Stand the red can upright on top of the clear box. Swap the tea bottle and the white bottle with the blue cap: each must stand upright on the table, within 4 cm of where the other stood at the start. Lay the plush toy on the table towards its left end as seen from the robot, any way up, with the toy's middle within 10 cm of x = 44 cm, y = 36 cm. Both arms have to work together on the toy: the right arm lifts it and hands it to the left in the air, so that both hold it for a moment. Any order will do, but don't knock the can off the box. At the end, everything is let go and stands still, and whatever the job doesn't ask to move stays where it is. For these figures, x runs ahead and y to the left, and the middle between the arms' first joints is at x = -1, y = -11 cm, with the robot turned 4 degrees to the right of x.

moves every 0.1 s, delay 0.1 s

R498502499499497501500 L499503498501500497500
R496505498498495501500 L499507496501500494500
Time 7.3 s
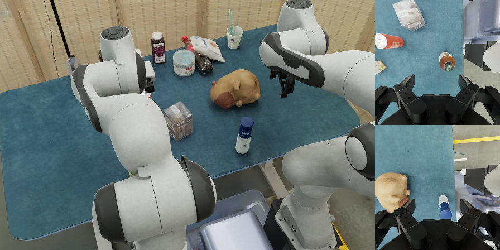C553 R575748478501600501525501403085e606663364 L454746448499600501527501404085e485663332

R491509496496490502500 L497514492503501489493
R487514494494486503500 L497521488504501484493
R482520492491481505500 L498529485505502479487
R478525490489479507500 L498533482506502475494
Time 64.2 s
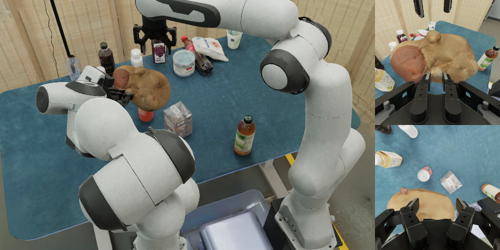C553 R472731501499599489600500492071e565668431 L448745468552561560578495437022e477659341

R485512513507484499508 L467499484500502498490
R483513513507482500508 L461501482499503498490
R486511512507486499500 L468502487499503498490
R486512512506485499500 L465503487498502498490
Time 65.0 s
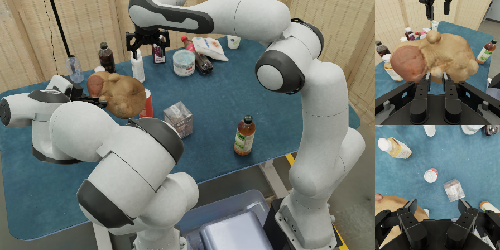C553 R466736501499600494598502519079e562670433 L427744459554559560577495436022e473657346

R484521512506488499506 L464503485498503498490
R481526512506487499506 L459503483499503497490
R485522511506489499500 L468503486499503498490
R485530511505492499500 L467507486498503498490
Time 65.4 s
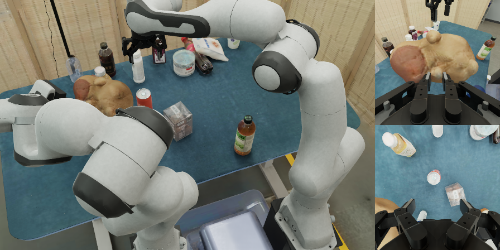C553 R463741502499600495596502528085e560672434 L417744455555558560576494436022e470656352

R486538511505495498500 L467510486498503498490
R486546510505496498500 L463513484498503497490
R489540509504497498500 L469511486498503497490
R493543507504497498500 L470518487498503497490
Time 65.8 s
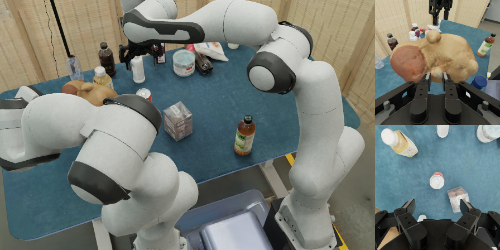C553 R459751503499600496595502531085e557675436 L407747450556558559576494435022e465655359

R497545507504498498500 L471524488499503497490
R499549507505498499500 L470529488500503497490
R500540506505498498500 L475524492500502497490
R501542506505498498500 L477527496501502496490
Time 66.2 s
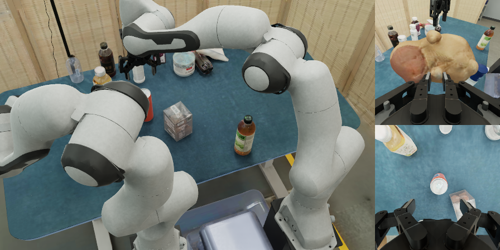C553 R458764503499600495595502531085e555677438 L399754445557560556574492433022e459656369

R502544506505498498500 L479530499502501495490
R502548507505499499500 L479535499502501495490
R502541507505499498500 L482530500502500496490
R502528507504499498500 L481533499502500496490
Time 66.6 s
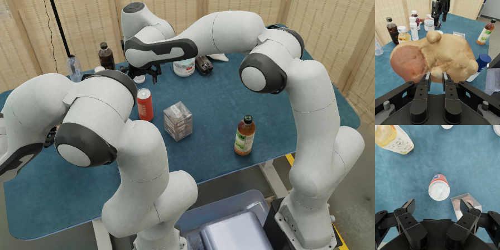C553 R458775503499600496595502532085e554679440 L394763443558560555573491432022e453659380

R502515507504499498500 L481534499503500495490
R501506507505499499500 L479538499504500495490
R500502508505499499500 L483530500503500495490
R501502507505499499500 L483533501503500495490
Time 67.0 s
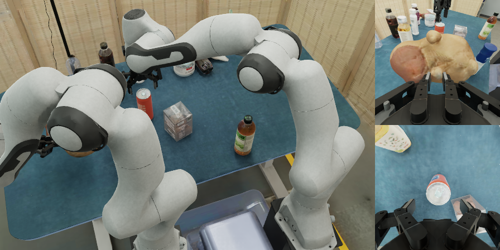C553 R458778503499600495595502532085e553681441 L389774440559560555573491432022e446663390

R502503507505499499500 L482535502503500495490
R502503507505499499500 L481536502504500495490
R502503507505499498500 L484530502504500496490
R502503506505499498500 L486528502504500496490
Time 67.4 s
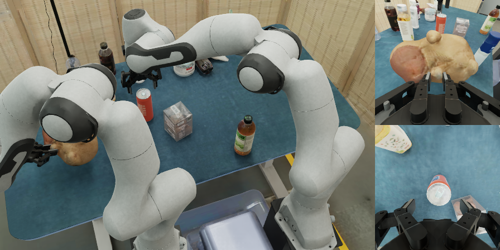C553 R458778503499600496595502532085e553681441 L384784438560559553572489431022e439669397

R502503506505499498500 L488524503504500496490
R502503506504499498500 L489520505505499495490
R502503506504499498500 L490516505505499495490
R502503506504499498500 L491514505505499495490
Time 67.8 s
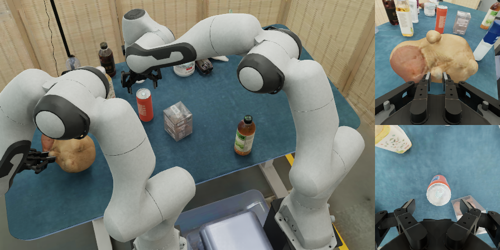C553 R458778503499600496595502532085e553681441 L382791437561559552571489430022e434675402

R502503506504499498500 L493512506505499496490
R502503506504499498500 L494510506505498496490
R501503505504500499500 L495509507505498496490
R500503503 L495508506505498496490
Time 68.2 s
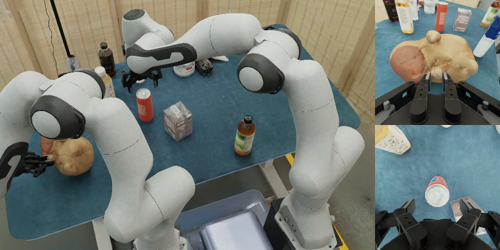C553 R458778504500600498595500533085e553681441 L380794436562559552570488430022e431678403

R499503501 L495508506505498496490
R499503500 L496505507505498496490
R499503500 L498503507505498496490
R499503499 L499501508505498496490
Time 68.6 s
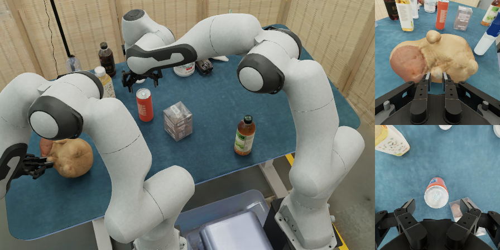C553 R458778505500600499595500532085e553681441 L379796436562559552570488430022e429679404

R499503499 L499500508506498496490
R499503499 L499499508506498496490
R499503499 L499499508505498496490
R499503499 L499500508505498496490
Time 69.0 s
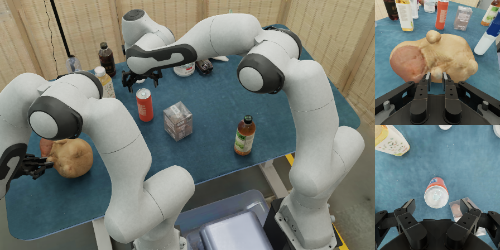C553 R458778505500600499595500532085e553681441 L379796436562559552570488430022e429680404

R500502499 L499500508505498496490
L500500507505498496490
L500500507505498496490
L500500507505498496490
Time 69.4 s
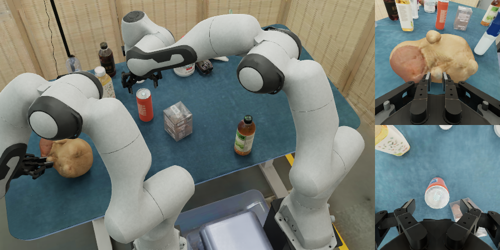C553 R458779504500600500595500532085e553681441 L379796436562559552570488429022e429680404

L500500507505498496490
L500500507505498496490
L499501506504498497490
L499501503503498498490
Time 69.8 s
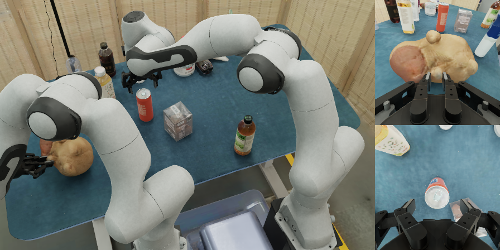C553 R458779504500600500595500532085e553681441 L379796437563556554571489430022e428681404

L499501502
hold
L500498502
L500498502
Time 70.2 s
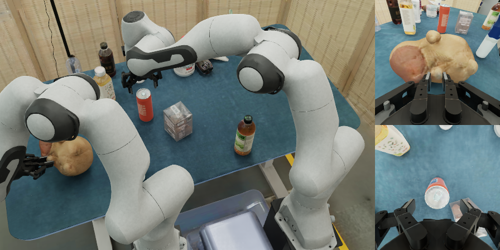C553 R458779504500600500595500532085e553681441 L378797438563555555571489431021e427682404

L500498502
L500498501
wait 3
R500506500 L501503500500501499490
R499512500 L501507500501501498490
R498523500 L501511500501501497490
R497532500 L500515499502501497490
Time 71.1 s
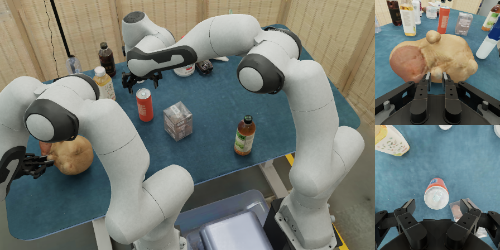C553 R458781504500600500595500532085e553681441 L379797438564553556571489430021e426682404

R497536501 L499515499501501497490
R496537501 L499514499
R495531502 L498511499
R495524502 L498509500
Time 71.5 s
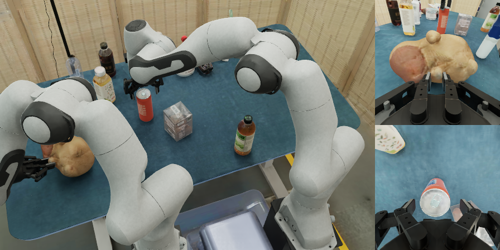C553 R459790504500600500595500533085e552683442 L379801438565551556570487430021e424685405

R495515502500500500460 L499506500500501500530
R495509502500500500460 L499505500500501501530
R495506502500500500460 L499504500500501501530
R495505502500500500460 L499504500499500501521
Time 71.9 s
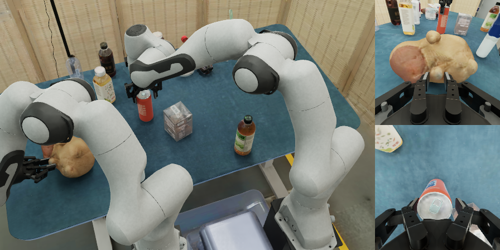C553 R459792504500600500594500533054e551684443 L379801438566550556570488430042e423686405

R496506502499500500460 L499504500499500500509
R496506502499500500460 L500504499
R496505502499500500460 L500504499
R496505502 L500505499
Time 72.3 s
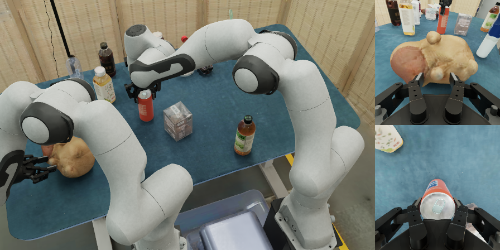C553 R459792504500600500594500533054e551684443 L379801438566550557570488430051e423686405

R496506502 L500505499
R496506502 L500505499
R496506502 L500505499
R496505502 L499505499
R497498502 L493500494
R497490502 L487495489
R498473501 L478481481499500501507
R499457501 L472469474499501500507
R500436500 L473450472498501500534
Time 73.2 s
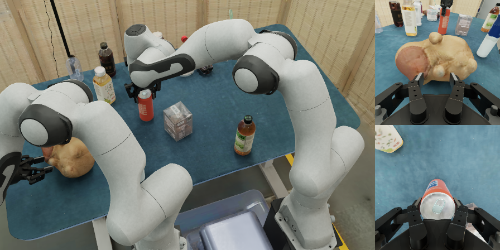C553 R459790505501600500595499533054e552683442 L374797436564549559571490430058e422686403

R501420497 L477435472496502500527
R505419493 L487448480495502500526
R508426489 L497464488494502500513
R510436487497499502490 L504482493494502499500
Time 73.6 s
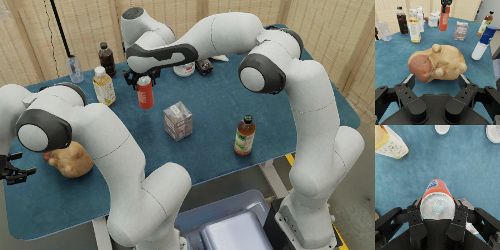C553 R460770506502600503595497532054e555678439 L366783430564549559571492430085e421684399

R520454481496499502490 L508494495495502499500
R530467475495499502490 L508499495495502498500
R538477470495499502490 L508499495495502499500
R546487466495499502490 L508499494495502499500
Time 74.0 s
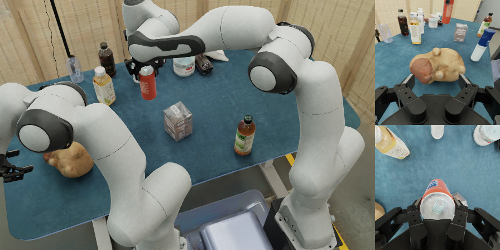C553 R466760503503600503595496531054e561671433 L366781430564549559571492430085e422682398

R548492465496498503490 L507499494495501499500
R546495466496498503490 L507499494494501499500
R536495471497498504490 L507499494494501499500
R531495474497498504490 L507499494494501499500
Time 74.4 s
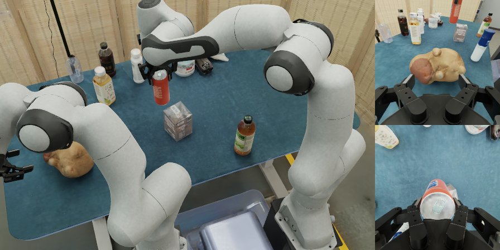C553 R478760496504600502595495530054e568665427 L366781430564549559571492430085e422682398

R525494477497497504490 L507499494495501499500
R521494479497497504490 L507499494495502499500
R518493481497498504490 L506498496496501499500
R514493483498498505490 L506498496496501499500
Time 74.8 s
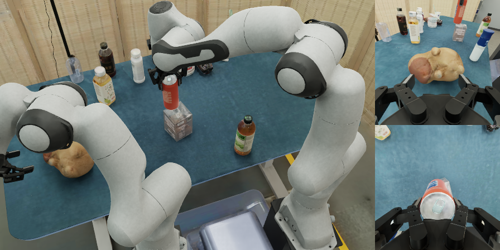C553 R485761492505600502595495531054e573661422 L367782429565549558570490430085e422682398

R512492485498498505490 L506498497496501499500
R510492486498498505490 L506498497496501500500
R509491486497498504490 L505498497497501500500
R509491487497498504490 L505498497497501500500
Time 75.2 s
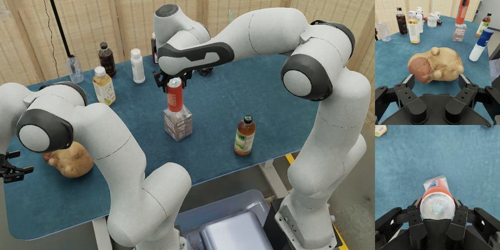C553 R489762490504600502595496531054e575660419 L367782429565549558570490430085e422682398

R508491488498498504490 L505498497497501500500
R505491489498498504490 L505498497497501500500
R503491491498498504490 L505498497497501500500
R501490492498498505490 L505497499
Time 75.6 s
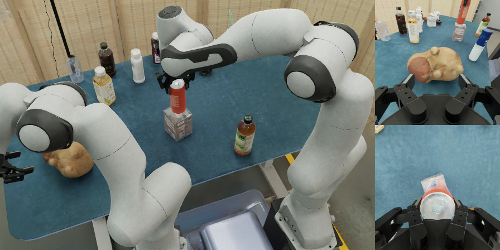C553 R491762489504600502595495531054e577659418 L367782429566550557570489429085e422682398

R500490493497498505490 L503497500
R499490493497498505490 L502497500
R499490493497498504490 L502498500
R499490493498498504490 L502499499
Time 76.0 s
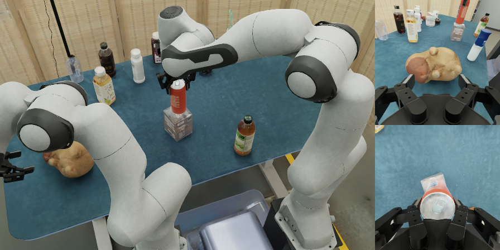C553 R491762489504600502595496531054e577659417 L368781429566550556569488429085e422682398

R499490493498498504490
R499490493498498504490
R499490493498498504490
R499490493498498504490
R500491494498498503490
R500494495
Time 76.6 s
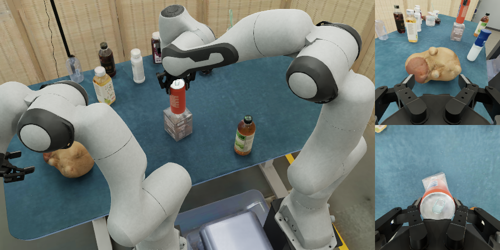C553 R491761488501600500595499532054e578658417 L368781428566551556570488429085e423681397

R501497497
R500500498
R499501498
hold
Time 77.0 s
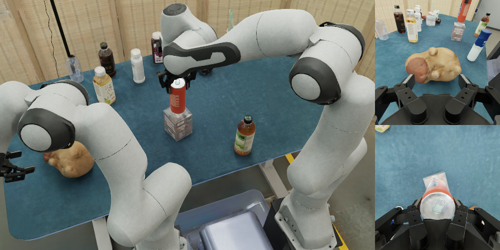C553 R491760487501600500594499533054e579658415 L368781429565551556570488429085e423681397

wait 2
R498503500
R498506500
R497508501
R497510501
R495512502
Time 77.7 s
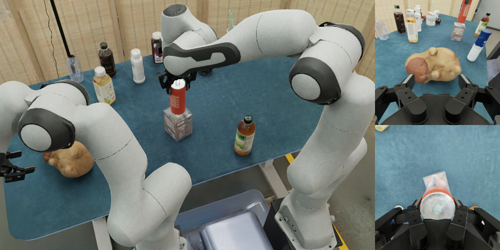C553 R491761487501600500594499533054e579658415 L368781429565551556570488429085e423681397

R495511502
R494512503
R494513503
R494515504
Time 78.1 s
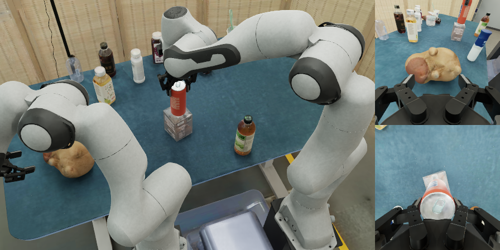C553 R491762486501600500594499533054e578658416 L368781429565551556570488429085e423681397

R494516504
R494516504
R495516504
R495516504
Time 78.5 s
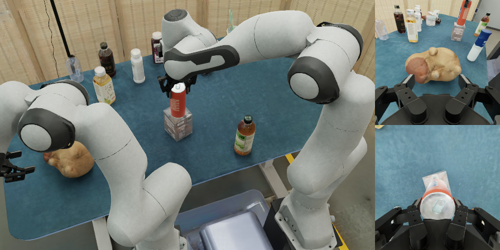C553 R491764486500600500594500533054e578658416 L368781429565551556570488429085e423681397

R495518504
R495520504
R495522504
R495522504
R500500500
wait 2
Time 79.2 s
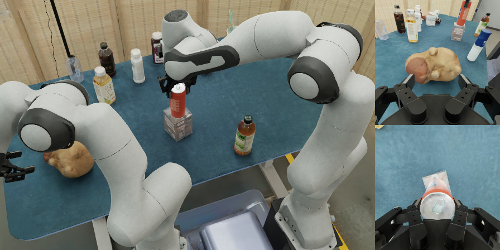C553 R491764486500600500594500533054e578658416 L368781429565551556570488429085e423681397

hold
R500502500500500500530
R500502500500500500530
R500502500500500500530
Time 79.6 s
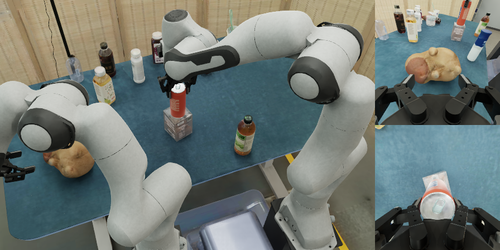C553 R491764486500600500594500533062e578658416 L368781429565551556570488429085e423681397

R500502500500500500523
R500503499500500500511
R500503499
R500503499
